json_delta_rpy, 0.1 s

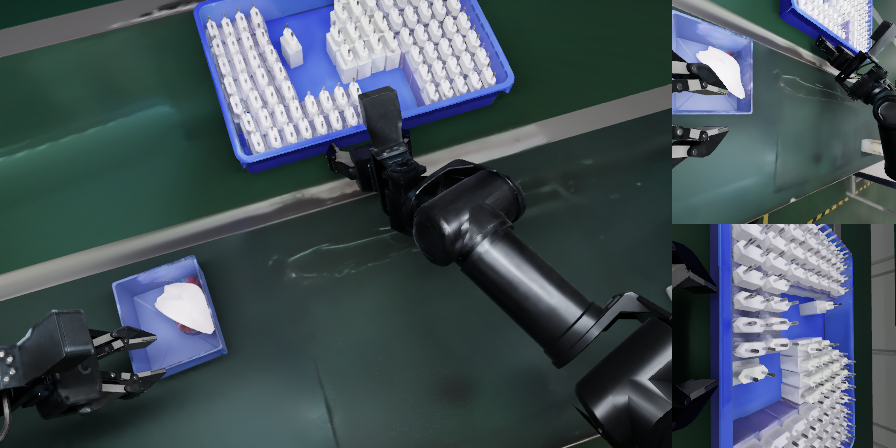R 607 -160 19, 77 0 -64, -1 -100 0, 90. L 350 208 140, 3 -68 -73, -100 -5 0, 36. Camera 190 22 848, 33 -11 -94, -31 -95 0

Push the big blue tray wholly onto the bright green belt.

{"right": {"position": {"x": -5.1, "y": 2.6, "z": -4.9}, "rotation": {"roll": 0.1, "pitch": 0.8, "yaw": 0.3}, "grip": 0.83}}
